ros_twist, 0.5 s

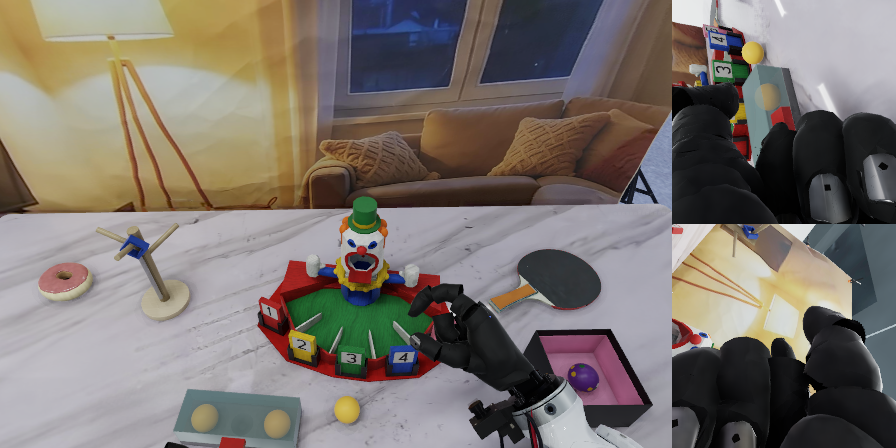R 375 -101 244, 4 99 10, -100 4 0, 23, tips -54 -113 190, -43 -144 199, -50 -116 104, -25 -109 113, -14 -106 107. L 251 161 90, 44 -89 -11, 47 33 -82, 38, tips -26 113 210, -12 152 212, -23 116 122, -2 109 119, 11 106 111. Camera 82 -8 695, 72 1 -69, 0 -100 -1

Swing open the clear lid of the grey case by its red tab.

right_twist: {linear: {x: 0.000, y: 0.000, z: 0.000}, angular: {x: 0.00, y: 0.00, z: 0.00}}
right_gripper: {position: 0.026}
right_thumb: {thumb_x: 0.000, thumb_y: 0.000, thumb_z: 0.000}
right_index: {index_x: 0.000, index_y: 0.000, index_z: 0.000}
right_middle: {middle_x: 0.000, middle_y: 0.000, middle_z: 0.000}
right_ring: {ring_x: 0.000, ring_y: 0.000, ring_z: 0.000}
right_little: {little_x: 0.000, little_y: 0.000, little_z: 0.000}
left_twist: {linear: {x: 0.021, y: 0.042, z: -0.050}, angular: {x: -0.42, y: 0.28, z: 0.45}}
left_gripper: {position: 0.041}
left_thumb: {thumb_x: 0.000, thumb_y: 0.000, thumb_z: 0.000}
left_index: {index_x: 0.000, index_y: 0.000, index_z: 0.000}
left_middle: {middle_x: 0.000, middle_y: 0.000, middle_z: 0.000}
left_ring: {ring_x: 0.000, ring_y: 0.000, ring_z: 0.000}
left_little: {little_x: 0.000, little_y: 0.000, little_z: 0.000}
